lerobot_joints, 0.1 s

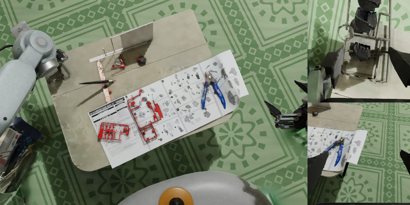R joints -107 80 72 136 12 -35 -46, 302 -327 198, 78 23 -59, 28 -96 0, 92. L joints -12 -56 68 -65 -143 25 -55, 605 241 14, 20 7 -98, 32 -95 0, 61. Camera 174 47 1138, 20 -6 -98, -29 -96 0
{"right_j1.pos": -107.1, "right_j2.pos": 79.8, "right_j3.pos": 72.5, "right_j4.pos": 136.2, "right_j5.pos": 11.7, "right_j6.pos": -35.0, "right_j7.pos": -45.8, "right_grip.pos": 100, "left_j1.pos": -12.3, "left_j2.pos": -56.0, "left_j3.pos": 67.9, "left_j4.pos": -65.4, "left_j5.pos": -143.1, "left_j6.pos": 25.5, "left_j7.pos": -54.8, "left_grip.pos": 66}

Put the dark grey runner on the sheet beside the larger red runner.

{"right_j1.pos": -107.1, "right_j2.pos": 79.8, "right_j3.pos": 72.5, "right_j4.pos": 136.2, "right_j5.pos": 11.7, "right_j6.pos": -35.0, "right_j7.pos": -45.8, "right_grip.pos": 100, "left_j1.pos": -13.1, "left_j2.pos": -55.7, "left_j3.pos": 67.7, "left_j4.pos": -66.6, "left_j5.pos": -144.0, "left_j6.pos": 25.4, "left_j7.pos": -56.1, "left_grip.pos": 46}
